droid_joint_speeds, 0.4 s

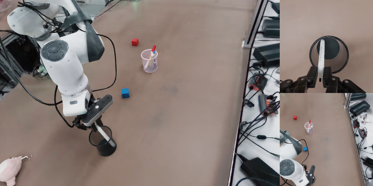R joints -8 21 -27 -118 13 136 -29, 488 -328 112, 0 0 -100, -23 -97 0, 11. Camera 878 -596 738, -35 57 -74, 91 41 -12

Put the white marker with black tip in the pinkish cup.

[0.06, -0.40, -0.06, 0.04, -0.28, -0.39, 0.18, 0.99]
